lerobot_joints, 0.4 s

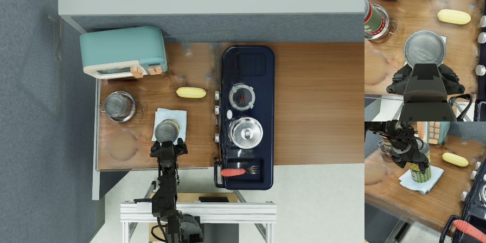R joints 7 -11 47 4 27 0, 274 42 85, 41 4 -91, 8 -100 -1, 51. Camera 348 -10 748, -2 2 -100, -2 -100 -2
{"j1.pos": 7.3, "j2.pos": -10.6, "j3.pos": 47.2, "j4.pos": 4.1, "j5.pos": 26.9, "j6.pos": 0.0, "grip.pos": 100}

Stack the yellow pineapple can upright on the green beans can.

{"j1.pos": 6.8, "j2.pos": -10.1, "j3.pos": 46.6, "j4.pos": 3.7, "j5.pos": 27.2, "j6.pos": -0.5, "grip.pos": 99}
